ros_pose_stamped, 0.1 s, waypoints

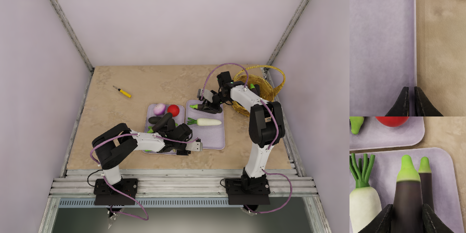R 395 -128 90, 14 54 -83, 98 -18 5, 29. L 193 -58 21, 17 -59 -79, -96 7 -26, 9. Camera -158 18 954, 49 1 -87, 0 -100 -1
right_pose: {position: {x: 0.3949, y: -0.1276, z: 0.0905}, orientation: {x: -0.730, y: -0.617, z: -0.241, w: 0.170}}
right_gripper: {position: 0.0295}
left_pose: {position: {x: 0.1929, y: -0.0583, z: 0.0206}, orientation: {x: 0.614, y: -0.720, z: 0.294, w: 0.136}}
left_gripper: {position: 0.0089}

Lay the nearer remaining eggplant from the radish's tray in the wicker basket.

right_pose: {position: {x: 0.3960, y: -0.1393, z: 0.0938}, orientation: {x: -0.730, y: -0.618, z: -0.235, w: 0.171}}
right_gripper: {position: 0.0000}
left_pose: {position: {x: 0.1897, y: -0.0548, z: 0.0157}, orientation: {x: 0.619, y: -0.719, z: 0.285, w: 0.133}}
left_gripper: {position: 0.0025}
